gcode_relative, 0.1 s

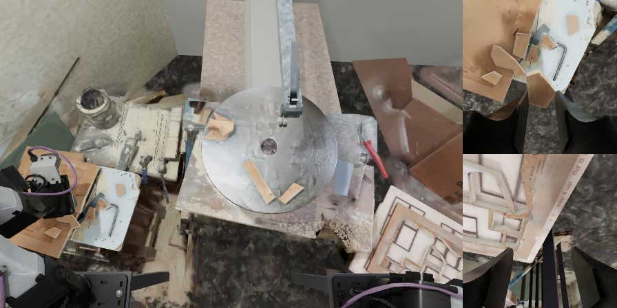R -39 -600 -251, 0 -3 -100, -97 23 -1, 70. L 214 443 -143, 46 6 -89, 13 -99 0, 32. Camera 55 1 738, 32 0 -95, 1 -100 0

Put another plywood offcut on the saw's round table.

T1 G91 G1 X0.0 Y0.0 Z0.0 A0.0 B0.0 C0.0 S70.5
T2 G91 G1 X4.3 Y-22.3 Z18.1 A0.0 B0.1 C-2.8 S15.7
